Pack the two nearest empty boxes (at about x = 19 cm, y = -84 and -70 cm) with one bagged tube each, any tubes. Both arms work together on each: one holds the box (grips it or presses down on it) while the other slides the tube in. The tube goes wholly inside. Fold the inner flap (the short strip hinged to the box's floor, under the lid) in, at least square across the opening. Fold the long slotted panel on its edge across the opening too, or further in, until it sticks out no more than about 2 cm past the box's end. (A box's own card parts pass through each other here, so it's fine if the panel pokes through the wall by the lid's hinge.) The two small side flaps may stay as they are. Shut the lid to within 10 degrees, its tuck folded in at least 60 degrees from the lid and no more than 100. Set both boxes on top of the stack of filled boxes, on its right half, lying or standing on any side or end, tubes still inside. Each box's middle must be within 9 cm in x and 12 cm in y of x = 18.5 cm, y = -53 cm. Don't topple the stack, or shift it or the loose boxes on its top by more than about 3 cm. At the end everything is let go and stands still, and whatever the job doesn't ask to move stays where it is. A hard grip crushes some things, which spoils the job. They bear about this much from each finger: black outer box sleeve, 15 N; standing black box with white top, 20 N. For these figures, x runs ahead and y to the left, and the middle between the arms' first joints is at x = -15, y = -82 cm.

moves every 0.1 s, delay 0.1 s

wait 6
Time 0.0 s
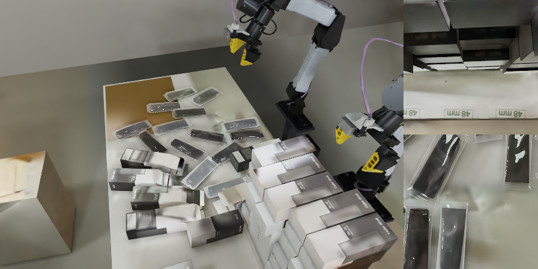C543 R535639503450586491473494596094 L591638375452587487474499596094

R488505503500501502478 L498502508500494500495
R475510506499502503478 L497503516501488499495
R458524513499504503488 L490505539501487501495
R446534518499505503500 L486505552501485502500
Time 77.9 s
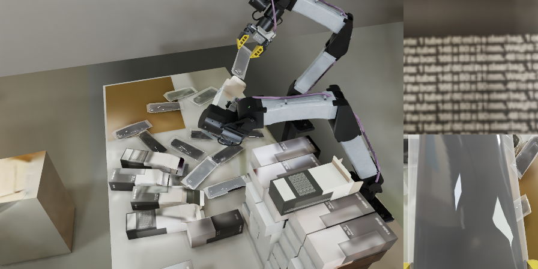C543 R541638511437570467423439518050 L509667437474557578580558484063

R498506495506505502500
R493504495505505502500
R489502494504504503500
R488501493504503503500
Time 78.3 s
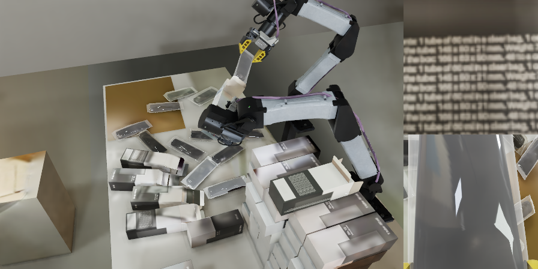C543 R542640507437571469423439517050 L509667437474557578580558484063

R488503499504502504500
R487505506504502505500
R485508511504502505500
R485508511504501505500
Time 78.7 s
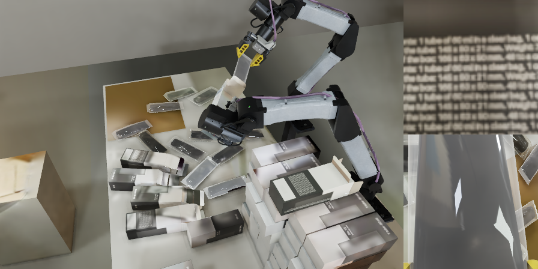C543 R540643505438572469422440516050 L509667437474557578580558484063

R483509513503500506500
R482511513503499506500
R481513514502498505500
R481512512502497505500
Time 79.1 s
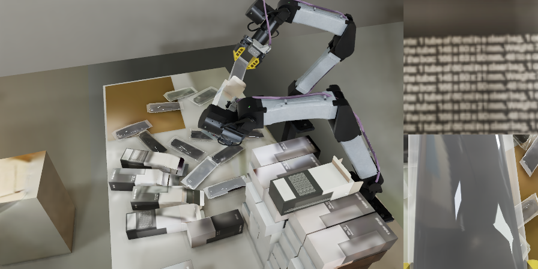C543 R537648508437572470422440518050 L509667437474557578580558484063

R484509510501497506500
R486507507501496506500
R488505506500497505500
R489505506500498504500
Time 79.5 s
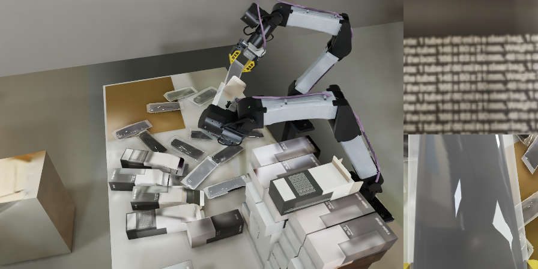C543 R534652511437571468422439518050 L509667437474557578580558484063

R494500498501499503500
R499493490501500502500
R502488483
R505486480503500502500
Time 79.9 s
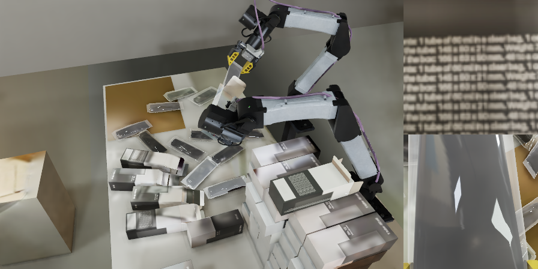C543 R533654509438571466422440518050 L509667437474557578580558484063

R508475483506498501500
R509466487508496499500
R506464492509496500500
R504474493508497499500
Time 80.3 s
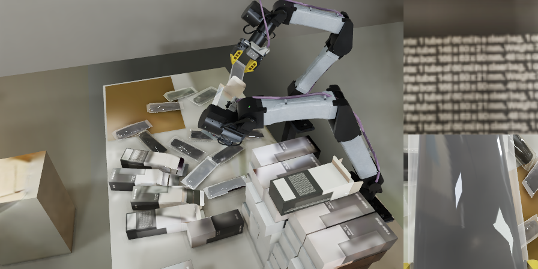C543 R535646502440571464421439512050 L509667437474557578580558484063

R505485493508496497500
R505486493509495498500
R492494508512492498500
R481504522516489498500
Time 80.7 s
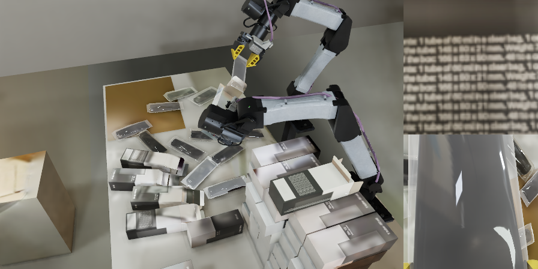C543 R535639498444574464419441504050 L509667437474557578580558484063

R473513527515489497500
R473516525514490497500
R483509515510492500500
R491501508507495502500
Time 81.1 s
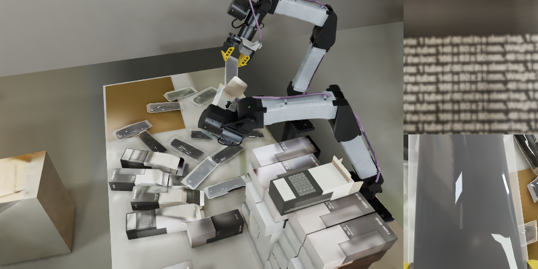C543 R527644504452581466415447492050 L509667437474557578580558484063

R497496505505498504500
R498495504505499503500
R498495504504499503500
R498495505504499503500
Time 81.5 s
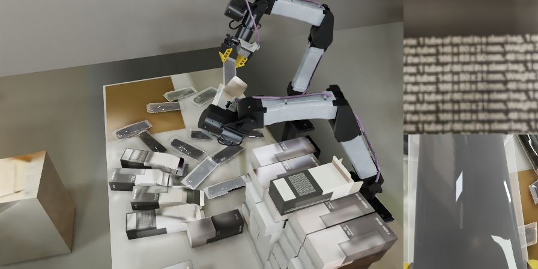C543 R526645504453582466416447489050 L509667437474557578580558484063

R498495506504500503500
R498495504504500503500
R498496504504500503500
R499497503503500502500
R499497503
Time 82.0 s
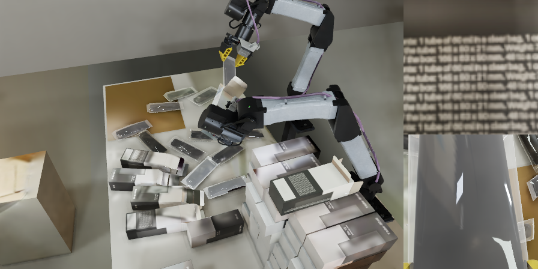C543 R526644505453582468416447488050 L509667437474557578580558484063

R499497501
hold
hold
hold
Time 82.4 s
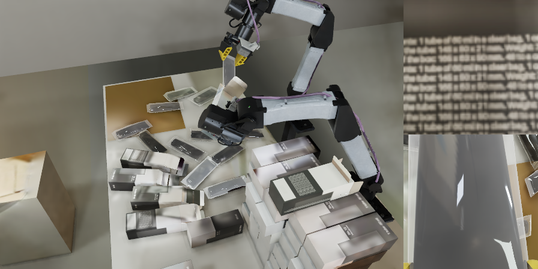C543 R525644506452582470417446487050 L509667437474557578580558484063

hold
R498500496
R495501493500501501500
R493502487
R492503484
R494506483
R495509485499503499500
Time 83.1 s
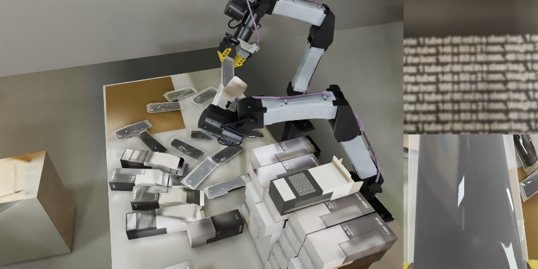C543 R524643502450581470418444485050 L509667437474557578580558484063

R495510486497504499500
R495509488497505500500
R494505490496506501500
R493502489496507502500
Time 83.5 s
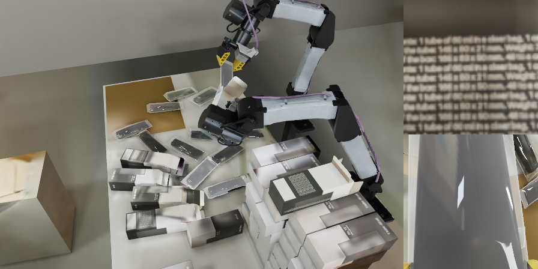C543 R522645498450581469418445487050 L509667437474557578580558484063

R495505488495508503500
R497508487494509504500
R497508486493511505500
R495506487492513506500
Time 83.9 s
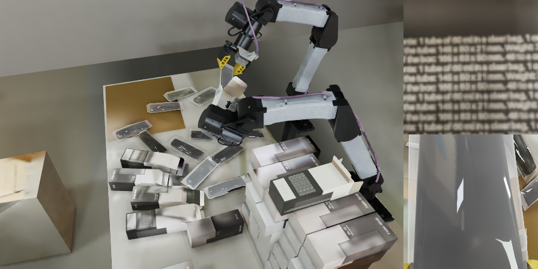C543 R523647494447579470418443494050 L509667437474557578580558484063

R494508479490516508500
R492511471488518509500
R491513466488515508500
R488512468489512507500
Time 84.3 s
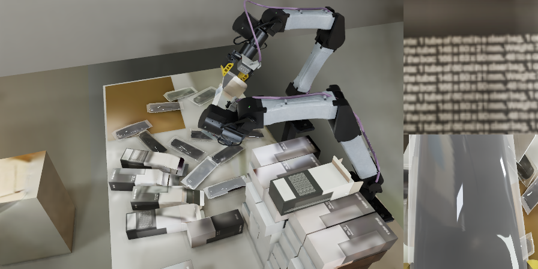C543 R525652487440575470421439506050 L509667437474557578580558484063

R487510481492507505500
R488509491494504503500
R489507499496502502500
R490508500497502502500
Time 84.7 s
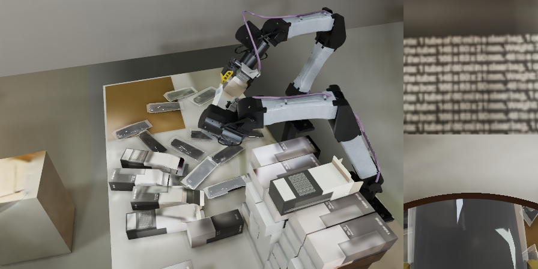C543 R524656481437571469423437513050 L509667437474557578580557484063

R492508500497501501500
R494507499
R495505498
R496504497
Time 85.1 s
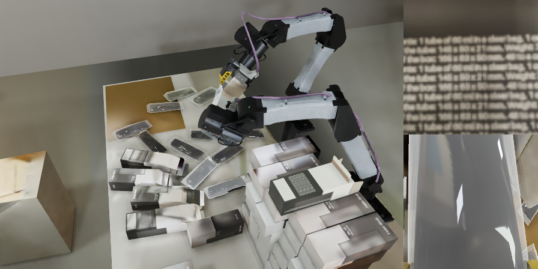C543 R523656481436570469424437515050 L509667437474557578580557484063

R496505497
R497504498
R497503499
R498502499
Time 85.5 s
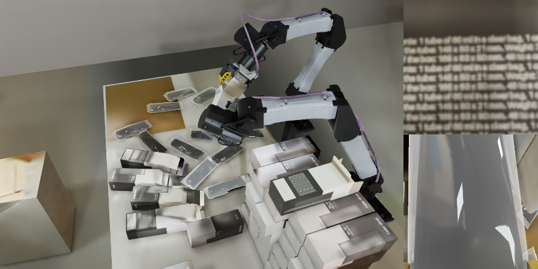C543 R522657481435569467424436515050 L509667437474557578580557484063

hold
hold
R500500500500500500540
R500501500501500500540
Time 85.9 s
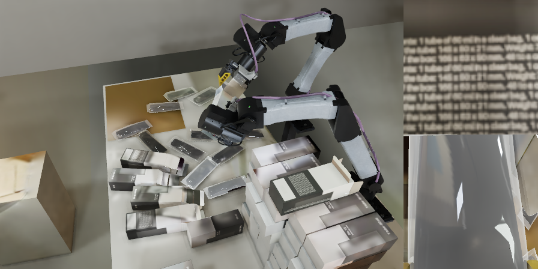C543 R521657481435569467425436516058 L509667437474557578580557484063

R501501501501500499528
R502503501501500498506
R502503501
R503503501
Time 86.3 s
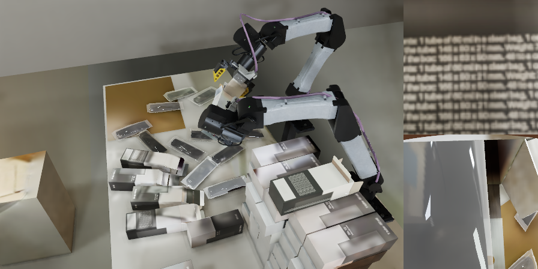C543 R521657480435568467425436516093 L509667437474557578580557484063

R503502501
R503501501
R503501499500499499500
R503500497499497499500
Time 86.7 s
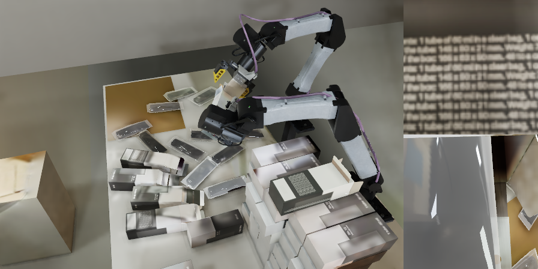C543 R521658480436569467424437516093 L509667437474557578580557484063

R514493500493491500500
R524486503487485500500
R522480515478483498500
R518478521471481495500
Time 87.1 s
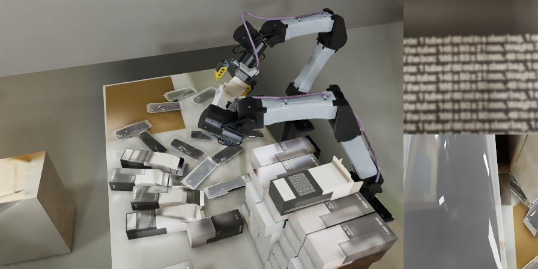C543 R524656483438567459423439517093 L509667437474557578580557484063

R507485516472483492500
R500486505474484493500
R499486495475484495500
R498484496475487495500
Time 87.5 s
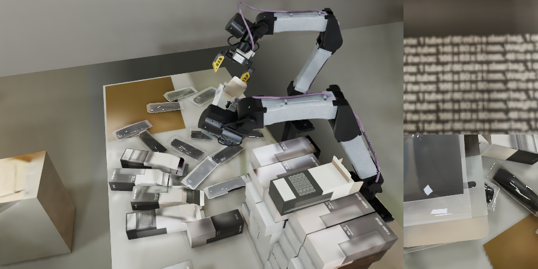C543 R523654493447559440417451525093 L509667437474557578580557484063

R493486500473490494500
R488490501472492493500
R493493498478493495500
R500491495486494498500
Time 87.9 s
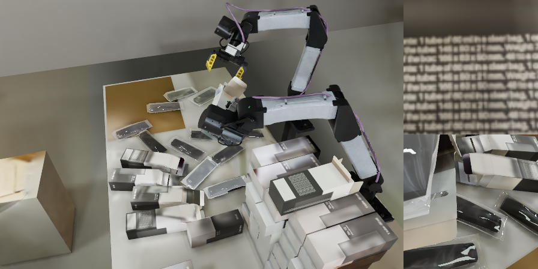C543 R517654496454547424412464531093 L509667437474557578580557484063

R505487493492495502500
R505486494495497503500
R504490495496497502500
R504492496496498501500
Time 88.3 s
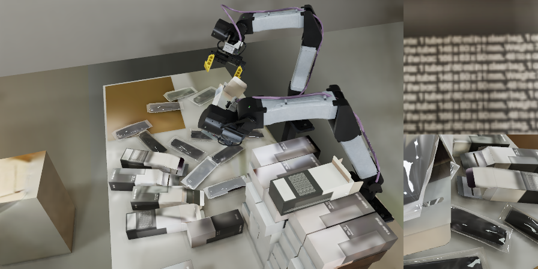C543 R517654495457541420411467531093 L509667437474557578580557484063

R504493497497498501500
R503495498
R502497499
hold
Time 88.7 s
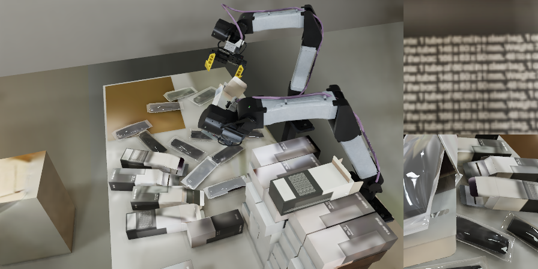C543 R518652494458539418411467530093 L509667437474557578580557484063

hold
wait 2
R497501498502500500500
R495503496
R492504495503500499500
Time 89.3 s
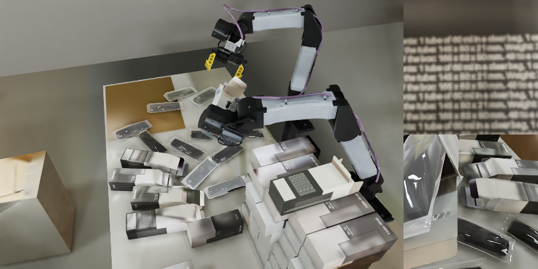C543 R518652494458538418411467530093 L509667437474557578580557484063

R490506494503500499500
R486507491503501499500
R483510490503502499500
R483512487503502498500
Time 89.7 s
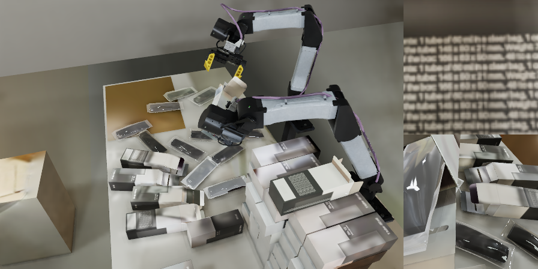C543 R517651491459538417410466528093 L509667437474557578580557484063

R484514487502502497500
R487516489503503496500
R489518491503503496500
R489519491503503496500
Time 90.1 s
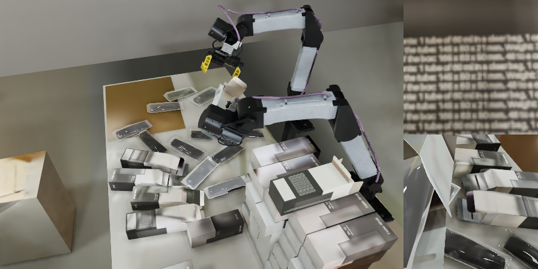C543 R514651487460538417410465527093 L509667437474557578580557484063

R490518491503503496500
R490517491503503496500
R490517491504504496500
R489517491504504497500
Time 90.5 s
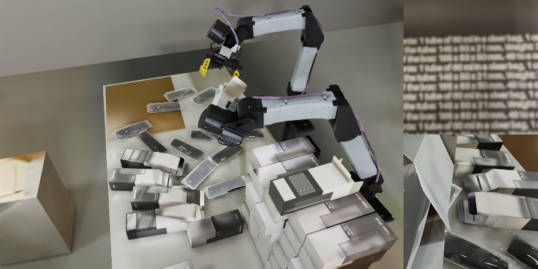C543 R513652483460540417410465527093 L509667437474557578580557484063

R490517491504504497500
R489516491504504497500
R489516491504504497500
R489516491504504498500
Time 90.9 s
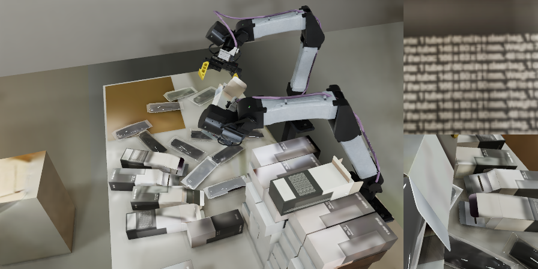C543 R511653479460541418410466527093 L509667437474557578580558484063

R489516492504504498500
R489517492504504497500
R489517492504504497500
R488517491504504497500
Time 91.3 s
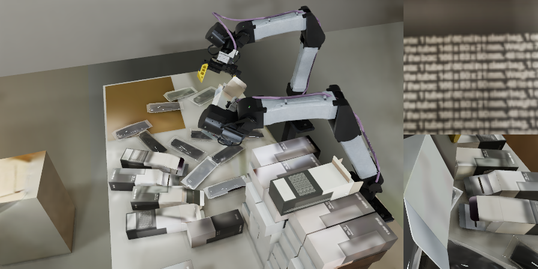C543 R511653476460543419410466526093 L509667437474557578580558484063

R488516491504504498500
R488516492504504498500
R488515493503504499500
R488514493503504499500
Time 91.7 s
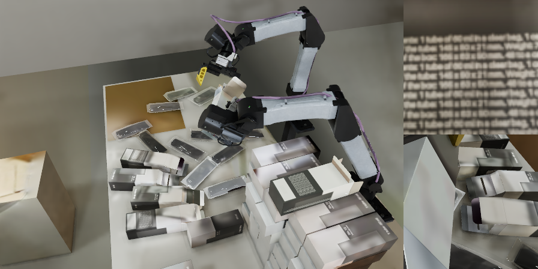C543 R510654473461544419409467526093 L509667437474557578580558484063

R488514493503504499500
R488515492503503499500
R489515492503503499500
R489515492503503499500
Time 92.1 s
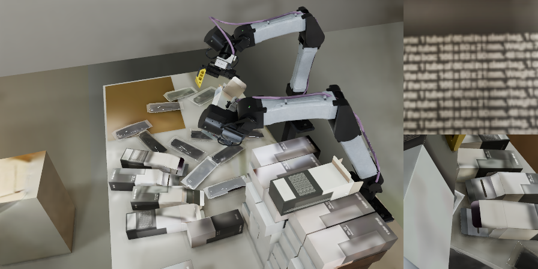C543 R509655470461545420409467526093 L509667437474557578580558484063

R489514492503503499500
R490514494502503499500
R491514496502503499500
R492513497502503499500 L501500503
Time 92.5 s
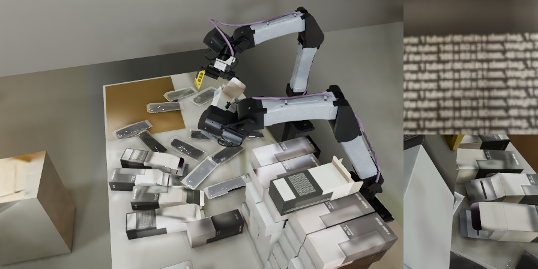C543 R508655469460545420409467526093 L509667436473557578580558485063

R492513497502503499500 L501500503
R492513497502503499500 L501500503
R492513497502503499500 L501500503
R493512497 L502499503
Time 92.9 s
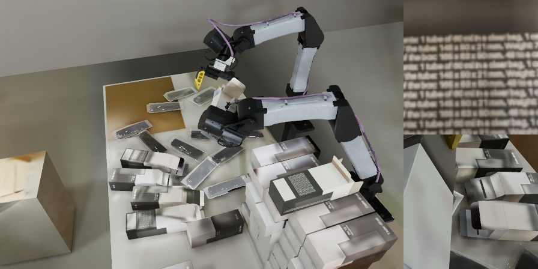C543 R508656468460545420409467527093 L508667436473558577580558485063

R494510498 L502498505
R496507499 L503497507502503500500
R497506500 L504496507503503500500
R497506500 L504496508503503500500
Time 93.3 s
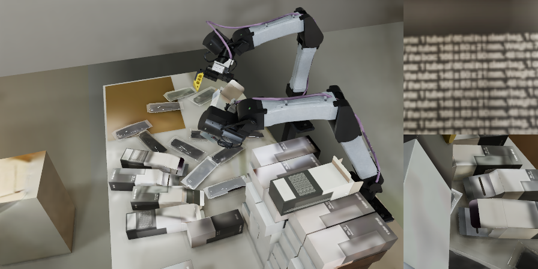C543 R507657468459546421410468528093 L508668435472559576580557485063

R497506500 L504496508503503500500
R501502501499499500500 L504496508503503500500
R504498503497497501500 L504496508503503500500
R508496506496497501500 L504496508503503500500
R511493508496497501500 L504496508503503500500
R514491513496496501500 L504496506503503500500
R517489517497496501500 L503496504503502500500
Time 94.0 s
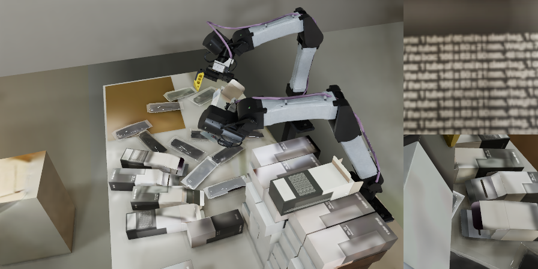C543 R508657469460544419409469528093 L508668436473559576580557484063

R521488526498496501500 L501497501
R524488533499496501500 L499499498
R526489544498496502500 L497501492
R527488550497496503500 L495503490497497500500
